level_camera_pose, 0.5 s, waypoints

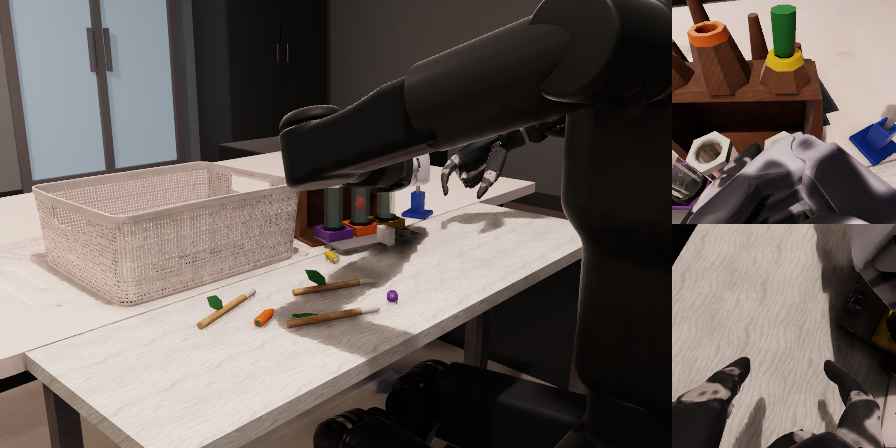R 232 276 1157, -28 74 -62, -91 0 42, 53, tips 6 85 172, 7 157 180, -12 101 122, -23 102 122, -37 101 124. L 91 257 1168, -48 53 70, 83 4 55, 39, tips 29 104 164, 31 166 168, 30 111 106, 50 114 101, 65 118 97. Camera 357, 0 28 96, 100 0 0
R558569539472574438409500542053t500500500i500500500m500500500r500500500l500500500 L523564542452553570583504555039t500500500i500500500m500500500r500500500l500500500

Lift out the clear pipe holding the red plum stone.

R558569539472574438409500542058t500501500i500499500 L521564530451552570583504555046t500501500
